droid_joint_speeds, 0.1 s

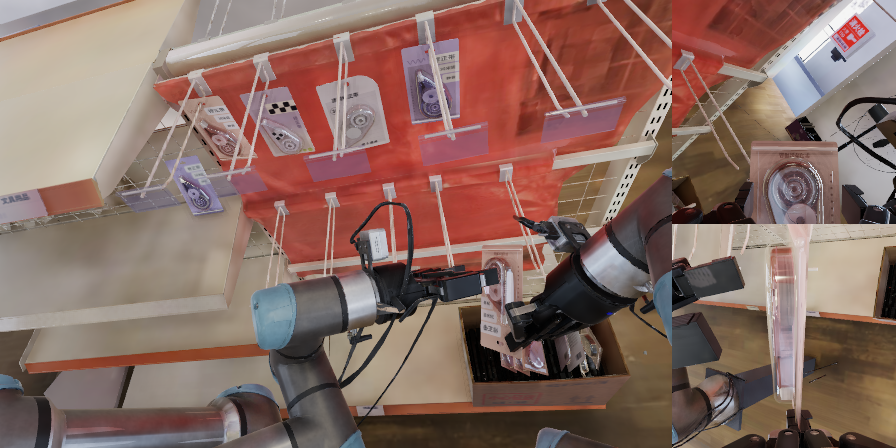R joints 71 -131 117 -58 -64 148, 202 -105 887, -11 50 -86, 11 -85 -51, 3. L joints 25 -115 141 -183 -96 133, 289 -67 931, 29 -87 -39, -52 -49 70, 70. Camera -1 -4 1478, 59 21 -78, 1 -97 -26

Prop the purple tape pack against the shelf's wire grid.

[0.00, 0.00, 0.00, 0.00, 0.00, 0.00, 1.00, -0.01, 0.06, 0.00, -0.06, 0.01, 0.00, 0.19]
